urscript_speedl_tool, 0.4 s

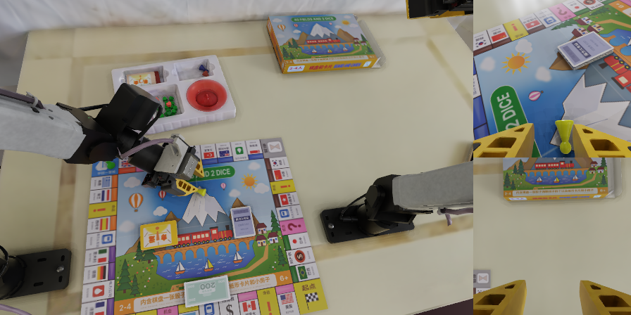R 341 255 418, -6 89 46, 99 -1 16, 37. L -36 515 201, 82 52 -23, -32 7 -95, 26. Camera 558, 9 89 45, 100 -10 0

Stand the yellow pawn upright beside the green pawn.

speedl(in_tool([0.000, 0.000, 0.000, 0.00, 0.00, 0.00]), a=5) # right
rq_move(154) # right
speedl(in_tool([-0.002, 0.001, -0.001, 0.00, 0.00, -0.01]), a=5) # left
rq_move(184) # left
